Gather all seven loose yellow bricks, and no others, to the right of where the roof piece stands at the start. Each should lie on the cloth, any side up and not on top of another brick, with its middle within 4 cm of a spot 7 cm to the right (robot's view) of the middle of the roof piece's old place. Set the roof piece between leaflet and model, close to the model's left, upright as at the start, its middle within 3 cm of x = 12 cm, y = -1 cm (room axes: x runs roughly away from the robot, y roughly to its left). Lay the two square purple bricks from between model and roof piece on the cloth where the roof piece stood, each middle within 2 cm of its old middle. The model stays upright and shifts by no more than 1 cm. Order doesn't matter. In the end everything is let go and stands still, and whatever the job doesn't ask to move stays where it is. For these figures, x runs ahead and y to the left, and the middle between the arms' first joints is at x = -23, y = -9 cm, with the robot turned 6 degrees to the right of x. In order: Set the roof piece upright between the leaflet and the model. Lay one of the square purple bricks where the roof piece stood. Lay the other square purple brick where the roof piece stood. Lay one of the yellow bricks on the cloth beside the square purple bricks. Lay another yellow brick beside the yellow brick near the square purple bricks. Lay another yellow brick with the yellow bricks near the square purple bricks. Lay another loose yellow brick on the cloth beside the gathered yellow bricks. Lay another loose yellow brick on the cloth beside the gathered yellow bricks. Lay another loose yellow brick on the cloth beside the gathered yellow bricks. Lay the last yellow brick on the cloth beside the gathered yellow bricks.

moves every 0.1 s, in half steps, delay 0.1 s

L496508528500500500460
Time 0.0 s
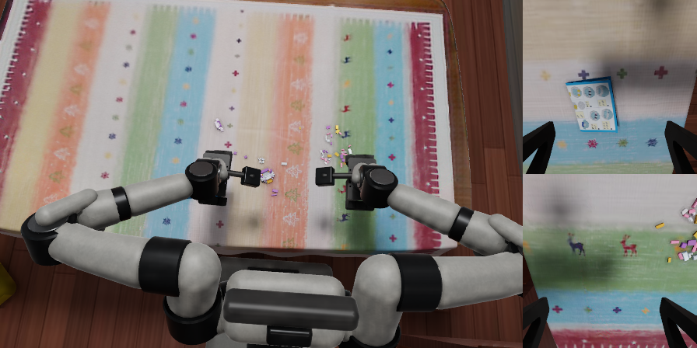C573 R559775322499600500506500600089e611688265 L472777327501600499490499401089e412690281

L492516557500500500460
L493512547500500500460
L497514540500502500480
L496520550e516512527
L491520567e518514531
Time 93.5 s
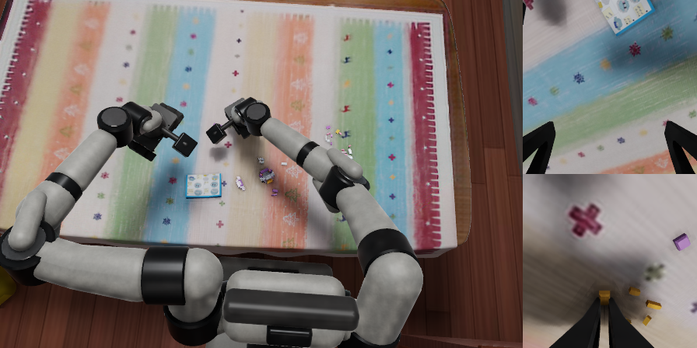C573 R488805377499600503445497584008e543722308 L438762351500600500447500415089e410677271

R500500504
R500500504
R500500504
R498500504
hold
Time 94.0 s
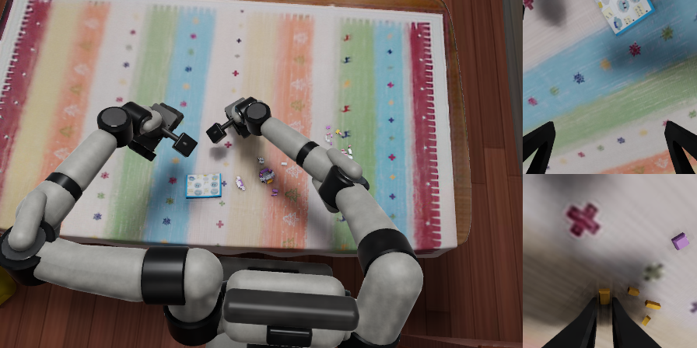C573 R488805377498600503446497584012e543722309 L438762351500600500447500415089e410677271

R500490506
R503478510
R516462505
R528448500
R532470502
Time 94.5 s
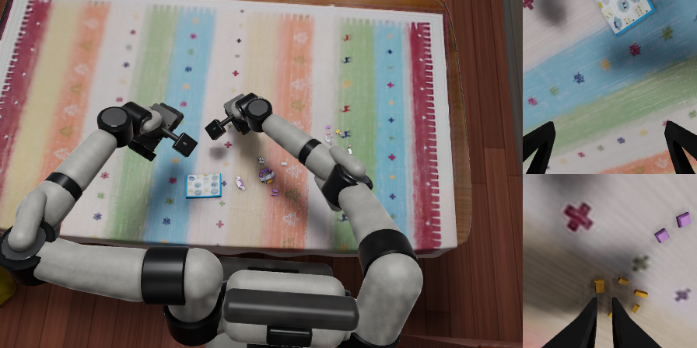C573 R487800378496600504445495583012e544720309 L438762351500600500447500415089e410677271

R526496502
R510504497
R506502496
R506502496
R506502498
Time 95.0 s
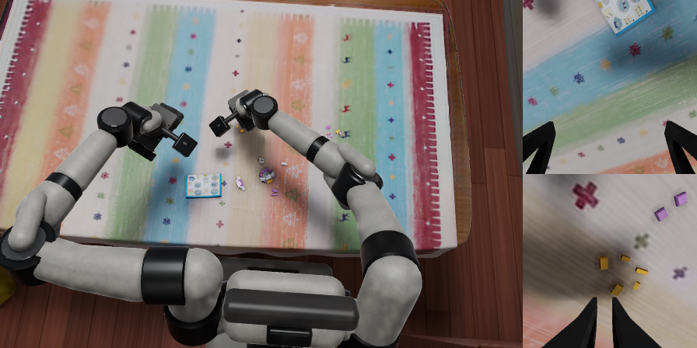C573 R490797378497600504445495584012e549719309 L438762351500600500447500415089e410677271

hold
hold
hold
R520498499500516500515
R540496497500530500515
R564498497498536500509
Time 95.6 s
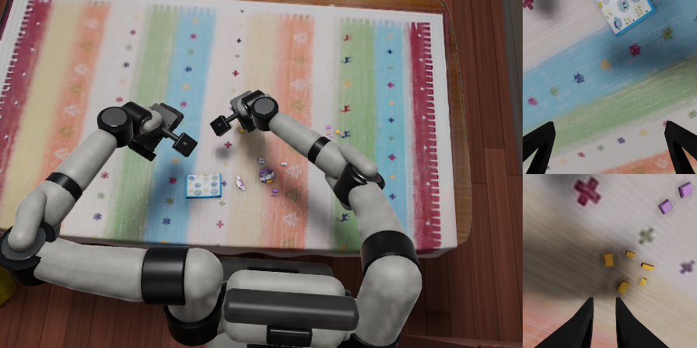C573 R493797378497600504452495588021e551719309 L438762351500600500447500415089e410677271

R578502498498536498500
R552502500500522498500
R548502499498520500500
R554498496498528502500
R544498501500520500500
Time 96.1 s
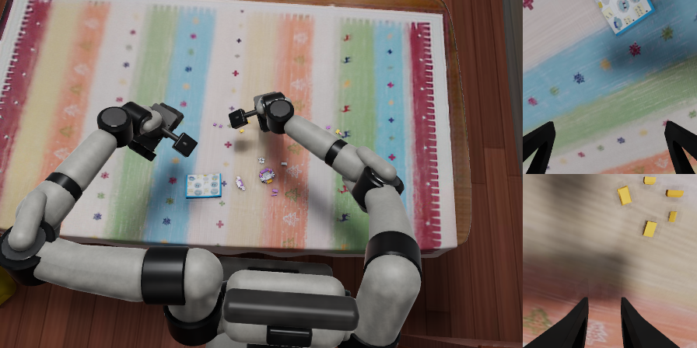C573 R507797377498600503476497597026e560720307 L438762351500600500447500415089e410677271

R556504502500522498500
R562500499500530500500
R542498501500522502500
R552500504502524500500
R560500502500530502500
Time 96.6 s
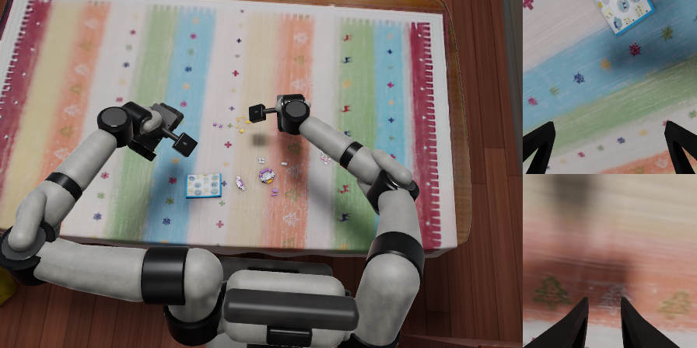C573 R520797376500600501497499600026e568720305 L438762351500600500447500415089e410677271

R544498503500522502500
R554500504502524500500
R558500502502530500500
R542496505502520502500
R552500504500522500500
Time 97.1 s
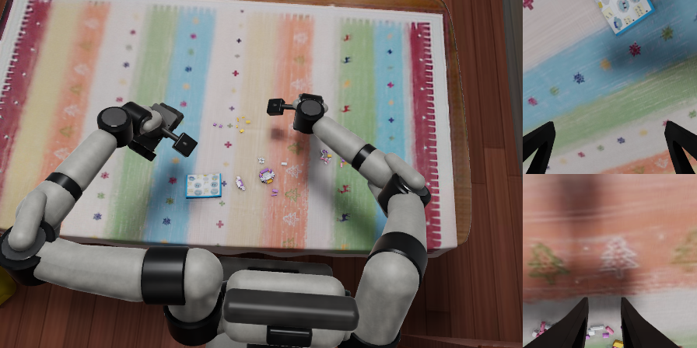C573 R533797376500600500520500598026e573721303 L438762351500600500447500415089e410677271

R558500500500530502500
R544498503502522500500
R548500502502520498500
R546500501500524500500
R546498503500524502500
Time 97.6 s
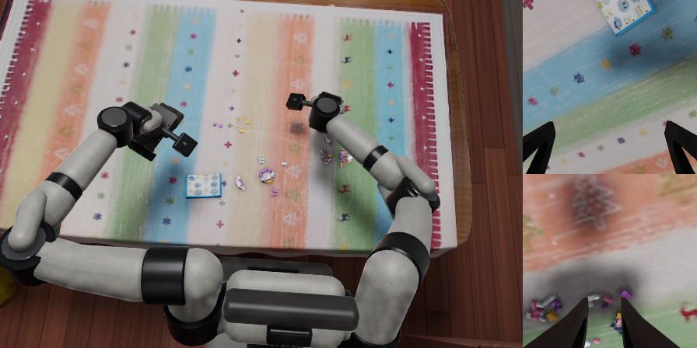C573 R545797375500600499539501592026e577721301 L438762351500600500447500415089e410677271

R544502503502522500500
R532504502502520500500
R524504500500516500500
R520502503500514500500
R520502505502512500500
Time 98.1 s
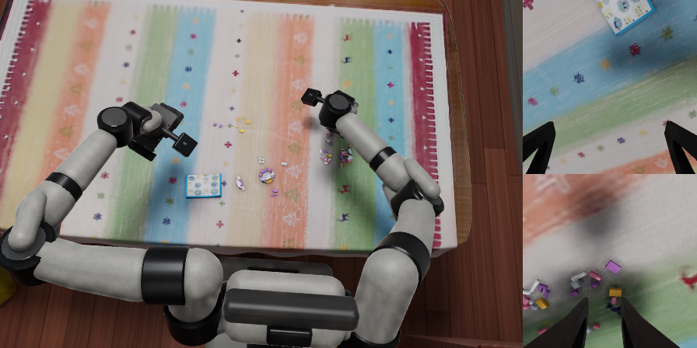C573 R553797375499600499554501584026e579722300 L438762351500600500447500415089e410677271

R512508503502506500500
R506512502
R504512504
R504512506
R502510506
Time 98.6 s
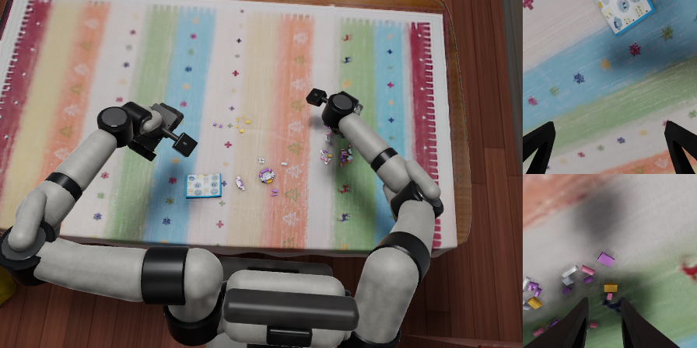C573 R556799374499600499558502581026e580724300 L438762351500600500447500415089e410677271

R498506506
R499502508
R501498508
R501498508
R501500508
R501498508
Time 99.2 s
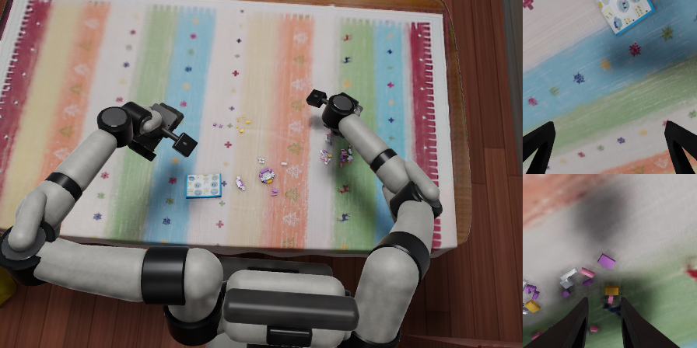C573 R556801374499600499558502581026e579724300 L438762351500600500447500415089e410677271

R500500504
hold
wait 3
R504512502500500500495
R508524503500500500495
R506526500
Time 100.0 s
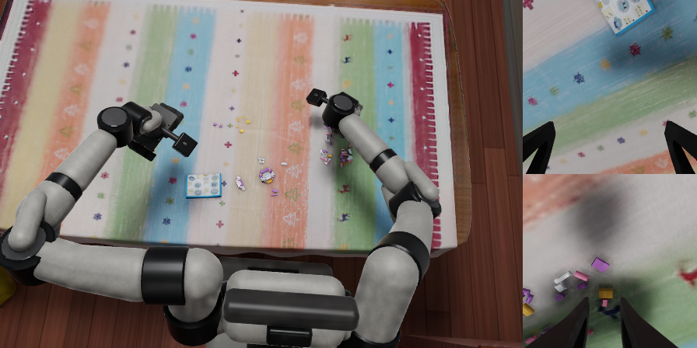C573 R556802376499600500558501581023e579725300 L438762351500600500447500415089e410677271

R502520496
R498510498
R500506500
R502506500
R500506500
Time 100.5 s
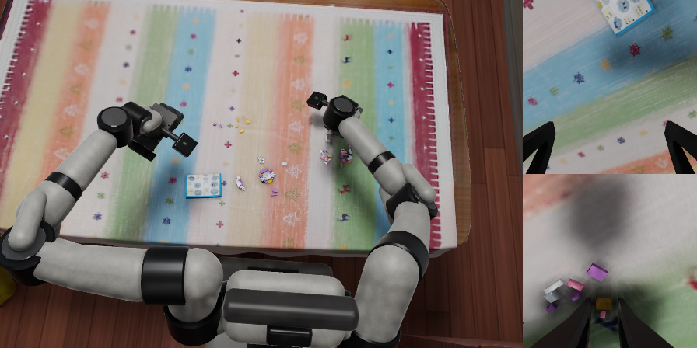C573 R557805375499600500558501581021e578727300 L438762351500600500447500415089e410677271

R500504500500500500495
R500502500500500500495
R500502498500500500494
R500502498500500500495
R500502498498500500495
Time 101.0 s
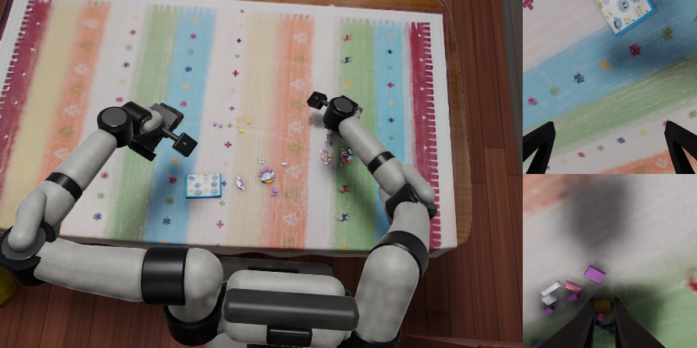C573 R557806376499600500558500581014e578727300 L438762351500600500447500415089e410677271

R500504498498500500495
R500502498500500500495
R500502496500500500495
R500504496500500500495
R498502496498500500507
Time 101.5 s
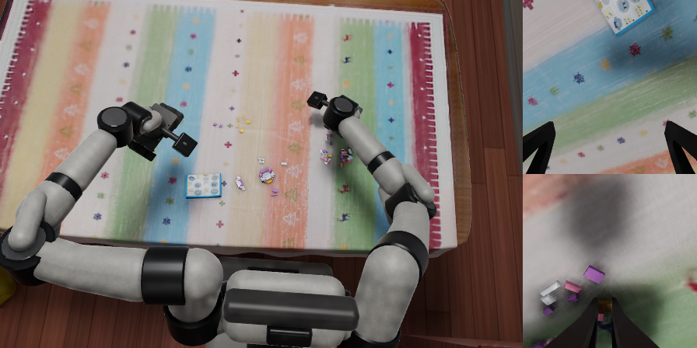C573 R557806376499600500558500581010e578727300 L438762351500600500447500415089e410677271

R500492500
R502482504
R504464506
R504448506
R504462504
